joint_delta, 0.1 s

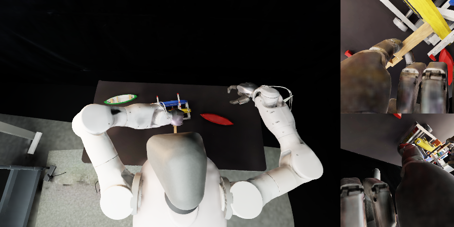R joints 95 -68 -4 81 -90 25 16, 518 -300 222, -6 36 -93, -100 -9 3, 52, tips -48 -67 196, -45 -131 200, -20 -80 98, 0 -81 92, 18 -88 81. L joints 120 -28 -46 109 -128 -3 7, 385 25 145, 36 9 -93, 11 -99 -5, 11, tips -38 86 187, -37 110 193, -16 79 100, 3 80 94, 21 85 83. Camera 67 45 1156, 34 1 -94, 4 -100 0

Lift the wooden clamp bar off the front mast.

R500500500500500500500503t500499500i500501500 L434553504512483533402489m500500500
